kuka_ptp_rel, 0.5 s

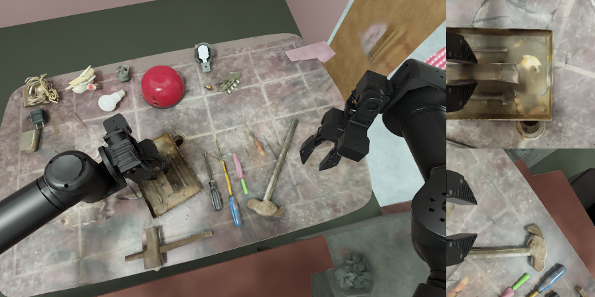R joints -95 -56 129 -37 -39 -76 94, 405 -450 119, -26 20 -95, 60 80 0, 42. L joints -84 19 -94 -80 168 9 81, 496 -11 75, 1 -1 -100, 30 -95 1, 27. Camera 275 -156 774, 33 -8 -94, -24 -97 0

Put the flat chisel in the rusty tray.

R: GRIP(43.3)
L: PTP_REL {A1 2.09, A2 -1.48, A3 -1.47, A4 3.21, A5 -1.76, A6 1.34, A7 -2.90}
L: GRIP(0.0)
